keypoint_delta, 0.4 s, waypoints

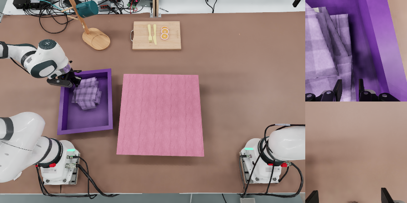R 581 531 586, 1 99 -16, 100 -1 -1, 89. L -489 999 486, -6 99 -8, -99 -5 15, 27. Camera 1038, -1 94 35, 100 1 0

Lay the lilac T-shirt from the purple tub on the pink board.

L502502500527502497474499505
